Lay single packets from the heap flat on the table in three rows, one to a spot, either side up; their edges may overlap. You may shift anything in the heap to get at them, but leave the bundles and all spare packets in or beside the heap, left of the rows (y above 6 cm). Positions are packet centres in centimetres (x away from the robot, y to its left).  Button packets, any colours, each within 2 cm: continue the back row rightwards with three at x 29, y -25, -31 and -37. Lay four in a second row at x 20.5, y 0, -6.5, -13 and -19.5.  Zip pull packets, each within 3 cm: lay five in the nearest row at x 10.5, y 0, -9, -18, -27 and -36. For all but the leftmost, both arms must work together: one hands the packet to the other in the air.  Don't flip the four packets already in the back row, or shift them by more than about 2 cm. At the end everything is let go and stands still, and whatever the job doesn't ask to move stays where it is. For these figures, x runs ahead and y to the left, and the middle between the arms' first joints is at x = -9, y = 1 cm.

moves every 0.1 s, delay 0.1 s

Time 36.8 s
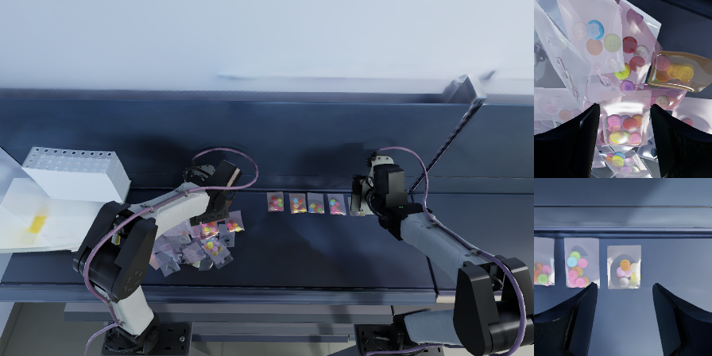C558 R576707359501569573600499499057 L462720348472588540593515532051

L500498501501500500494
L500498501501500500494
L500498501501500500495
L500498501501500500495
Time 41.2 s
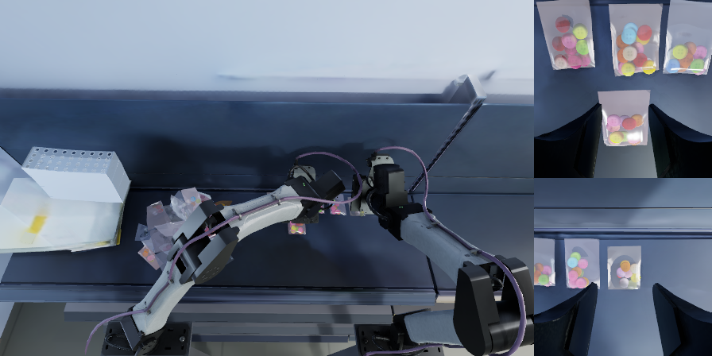C558 R576707359501568573600499499057 L528719349499587549600501499048

L504519493496500500500
L504517493496500499500
L504516493496500499500
L503516493496500500500
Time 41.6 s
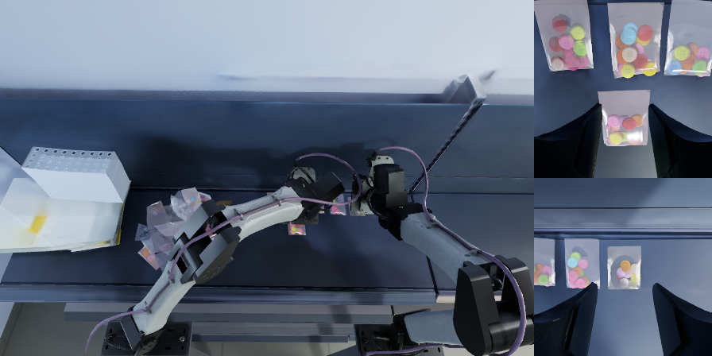C558 R576707359501568573600499499057 L528720349499587549600501499048

L504514493496500500500
L503513493496500500514
L503510495497500499512
L502504497498500499508
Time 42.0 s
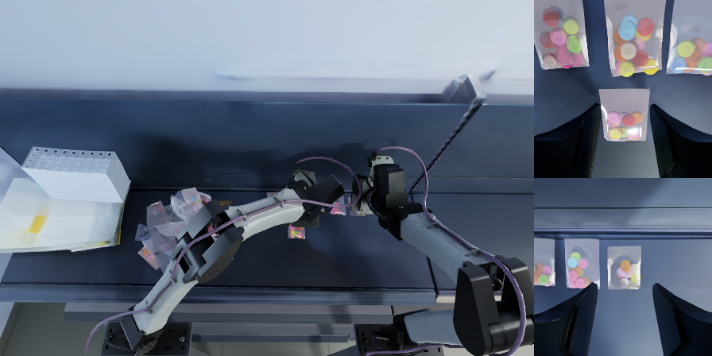C558 R576707359501568573600499499057 L529724347499589546600502499060

hold
hold
hold
hold
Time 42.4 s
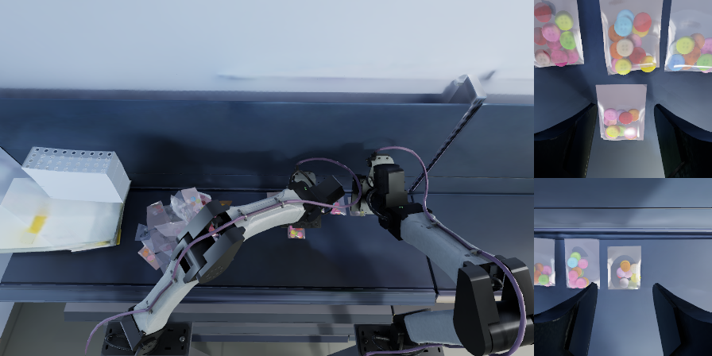C558 R576707359501568573600499499057 L529724347500589545600501499060

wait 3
L499490501
L499479501
R490501498499499501510 L495466499
R481501497498499501510 L492454498501499500500
R469501495497498501506 L479454492501497500495
R465503493496499501500 L469453488502495499495
